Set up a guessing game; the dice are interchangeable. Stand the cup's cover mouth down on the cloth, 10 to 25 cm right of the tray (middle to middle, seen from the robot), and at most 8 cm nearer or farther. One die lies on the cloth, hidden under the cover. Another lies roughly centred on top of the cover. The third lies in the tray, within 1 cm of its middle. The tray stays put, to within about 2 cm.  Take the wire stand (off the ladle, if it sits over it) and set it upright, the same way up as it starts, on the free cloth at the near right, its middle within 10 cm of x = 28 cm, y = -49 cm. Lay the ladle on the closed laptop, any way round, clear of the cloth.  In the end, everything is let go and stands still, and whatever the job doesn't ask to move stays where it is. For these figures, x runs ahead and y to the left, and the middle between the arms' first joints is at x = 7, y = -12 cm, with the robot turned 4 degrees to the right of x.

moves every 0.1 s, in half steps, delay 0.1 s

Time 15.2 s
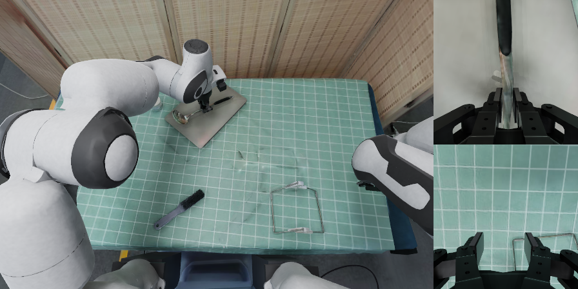C568 R606676296500600500492500400044e560550208 L484710375500600500547500412012e441584284

L500512503
L500510503500500500520
L500504503500500500520
L501502501500500500520
L501500501500500500511
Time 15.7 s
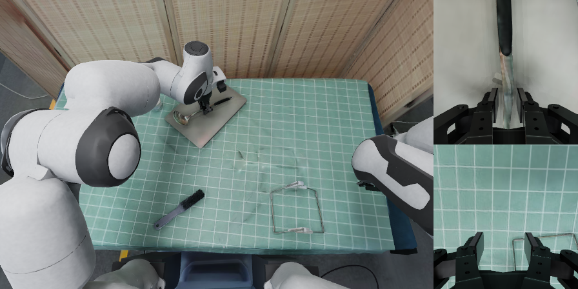C568 R606676296500600500492500400044e560550208 L484711375500600500547500412026e441586285

hold
hold
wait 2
L500486500
L500472500
L499432499500500500540
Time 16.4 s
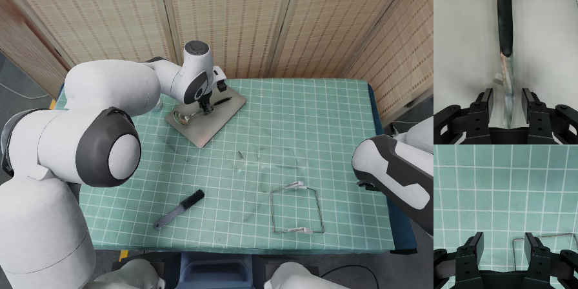C568 R606676296500600500492500400044e560550208 L484710376499600500547500412032e441585284

L499402496499500499540
L481398490499500499540
L463414487499500499540
L425458480499500499532
L398480474500502497523
